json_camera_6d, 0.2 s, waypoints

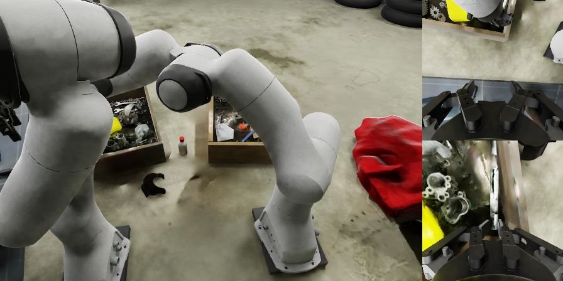R -433 48 957, 12 82 56, 11 55 -83, 18. L -594 -33 770, 0 70 71, 47 63 -62, 70. Camera 794, 0 -71 -71
{"right": {"position": [-0.433, 0.048, 0.957], "rotation": [0.987, -0.156, 0.023, 0.107, 0.553, -0.826], "gripper": 0.018}, "left": {"position": [-0.594, -0.033, 0.770], "rotation": [0.880, -0.335, 0.337, 0.475, 0.626, -0.619], "gripper": 0.070}}

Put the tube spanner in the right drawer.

{"right": {"position": [-0.434, 0.043, 0.954], "rotation": [0.987, -0.157, 0.024, 0.108, 0.554, -0.825], "gripper": 0.000}, "left": {"position": [-0.594, -0.033, 0.770], "rotation": [0.881, -0.333, 0.337, 0.474, 0.626, -0.619], "gripper": 0.070}}
